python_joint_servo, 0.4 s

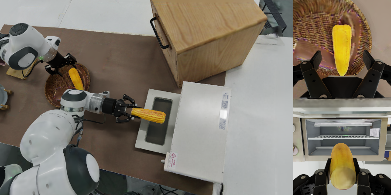R joints 19 19 14 -122 -58 74 -32, 446 -361 129, -2 -99 -17, 100 -2 0, 39. L joints -21 26 -8 -90 3 116 -67, 620 90 99, 0 0 -100, 64 -77 0, 84. Camera 250 -583 925, 32 24 -92, 21 -96 -18
right.servo_j([0.338, 0.337, 0.243, -2.124, -1.011, 1.291, -0.559])
right.gripper.move(0.039)
left.servo_j([-0.363, 0.454, -0.144, -1.563, 0.054, 2.026, -1.172])
left.gripper.move(0.084)

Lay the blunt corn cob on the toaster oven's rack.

right.servo_j([0.261, 0.273, 0.218, -2.226, -1.074, 1.379, -0.567])
right.gripper.move(0.000)
left.servo_j([-0.363, 0.454, -0.144, -1.563, 0.054, 2.026, -1.176])
left.gripper.move(0.085)
